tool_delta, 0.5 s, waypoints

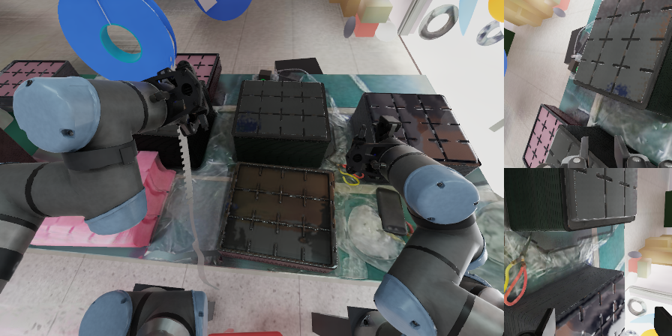R 308 460 375, 16 57 81, 9 -82 56, 88. L -147 329 401, 20 60 77, 29 72 -63, 27. Camera 750, -4 84 54, 100 4 0

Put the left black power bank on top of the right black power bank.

R495502485502494509499 L499499487498499495499
